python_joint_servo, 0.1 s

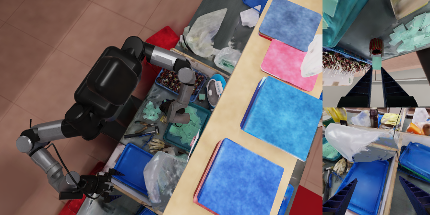R joints 54 -46 -44 -126 -111 46 -145, 245 -419 240, 76 30 -58, 37 -93 0, 103. L joints -90 31 -106 -85 -71 -84 -121, 207 162 92, -46 36 -81, -62 -78 0, 23. Camera 363 -183 1375, -12 22 -97, 88 48 0
right.servo_j([0.941, -0.807, -0.761, -2.197, -1.930, 0.801, -2.532])
right.gripper.move(0.103)
left.servo_j([-1.569, 0.545, -1.852, -1.485, -1.239, -1.461, -2.106])
left.gripper.move(0.023)

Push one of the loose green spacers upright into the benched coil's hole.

left.servo_j([-1.551, 0.533, -1.856, -1.448, -1.234, -1.462, -2.090])
left.gripper.move(0.017)
